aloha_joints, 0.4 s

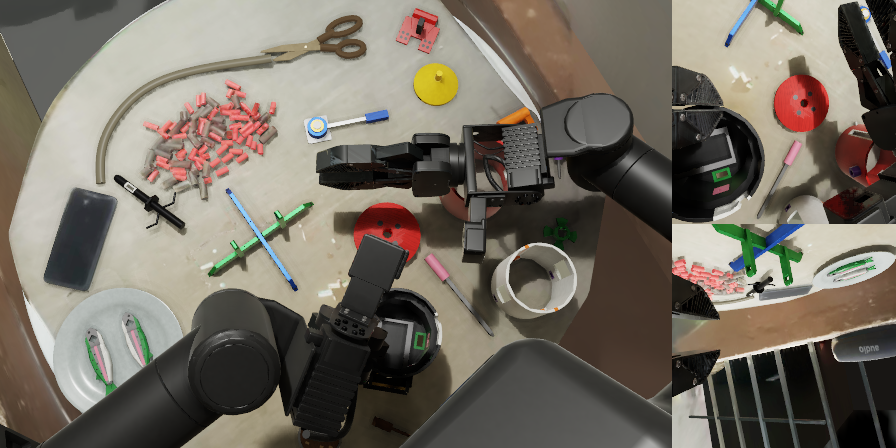R joints 11 -34 5 -88 64 -48 -13, 399 -131 148, 60 79 -9, 19 -4 98, 30. L joints -57 28 -85 -123 119 58 71, 227 -49 133, 16 -30 -94, -87 -49 1, 6. Camera 182 20 1005, 17 -13 -98, -61 -79 0
[-0.993, 0.486, -1.487, -2.147, 2.086, 1.020, 1.248, 0.05, 0.186, -0.594, 0.086, -1.533, 1.113, -0.841, -0.236, 0.27]

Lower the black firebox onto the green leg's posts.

[-1.021, 0.550, -1.421, -2.116, 2.157, 0.946, 1.285, 0.00, 0.186, -0.594, 0.086, -1.533, 1.113, -0.841, -0.236, 0.28]
